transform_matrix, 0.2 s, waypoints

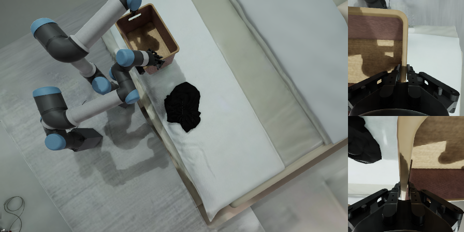R 279 607 674, 23 58 -78, -93 37 1, 16. L -59 744 670, -7 -20 -98, -93 37 -1, 14. Camera 598 327 1587, -6 6 -100, 79 61 -1
right matrix: -0.293 -0.929 0.227 0.279 -0.726 0.370 0.580 0.607 -0.623 0.005 -0.782 0.674; gripper: 0.016
left matrix: -0.367 -0.927 -0.073 -0.059 -0.905 0.374 -0.204 0.744 0.217 -0.009 -0.976 0.670; gripper: 0.014

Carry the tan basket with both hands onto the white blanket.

right matrix: -0.298 -0.927 0.228 0.280 -0.728 0.375 0.573 0.606 -0.617 0.004 -0.787 0.668; gripper: 0.000
left matrix: -0.367 -0.927 -0.078 -0.061 -0.905 0.376 -0.198 0.743 0.213 -0.002 -0.977 0.670; gripper: 0.000
